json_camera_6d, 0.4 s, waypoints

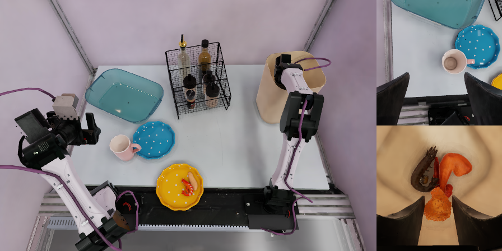R 414 -101 1070, 33 29 90, 76 48 -44, 42. L -347 13 772, 10 -40 91, 100 5 -8, 86. Camera 943, -4 -52 -86
{"right": {"position": [0.414, -0.101, 1.070], "rotation": [0.562, -0.825, 0.063, 0.759, 0.483, -0.437], "gripper": 0.042}, "left": {"position": [-0.347, 0.013, 0.772], "rotation": [0.013, -0.915, -0.403, 0.995, 0.051, -0.083], "gripper": 0.086}}

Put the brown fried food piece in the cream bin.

{"right": {"position": [0.422, -0.098, 1.072], "rotation": [0.587, -0.807, 0.064, 0.743, 0.505, -0.439], "gripper": 0.000}, "left": {"position": [-0.347, 0.013, 0.772], "rotation": [0.014, -0.915, -0.402, 0.995, 0.052, -0.084], "gripper": 0.086}}
